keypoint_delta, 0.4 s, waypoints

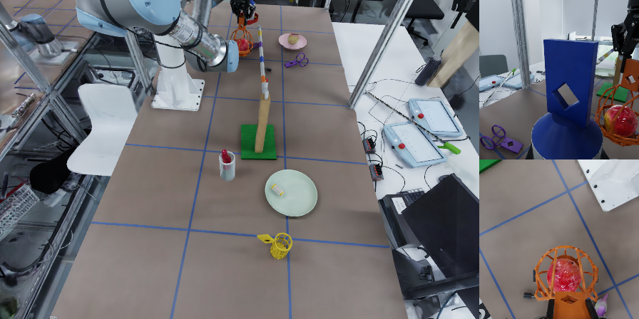R 26 664 1344, -1 100 0, -85 -1 52, 39. L 72 703 1560, 49 38 -78, -85 0 -53, 65. Camera 996, 1 82 57, 100 -2 0

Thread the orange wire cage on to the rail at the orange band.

R588486516471499533531500470 L500500500534500522466500479
